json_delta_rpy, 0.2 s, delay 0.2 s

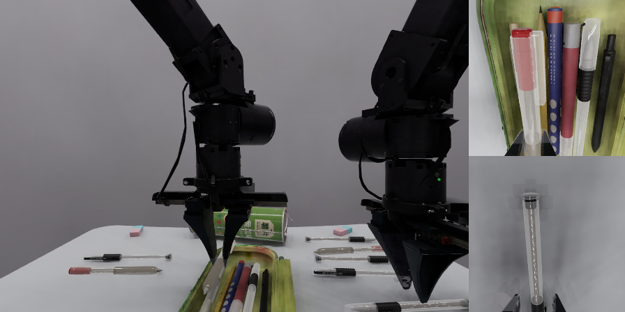R 260 -206 32, -1 0 -100, -100 -9 1, 22. L 290 19 50, 0 -1 -100, -15 -99 1, 10. Camera -28 -8 190, 100 2 -3, 2 -100 -1

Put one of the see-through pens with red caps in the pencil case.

{"right": {"position": {"x": -0.3, "y": 1.1, "z": -2.3}, "rotation": {"roll": 0.0, "pitch": -0.3, "yaw": 0.0}, "grip": 0.22}, "left": {"position": {"x": -0.4, "y": 0.0, "z": -2.1}, "grip": 0.09}}
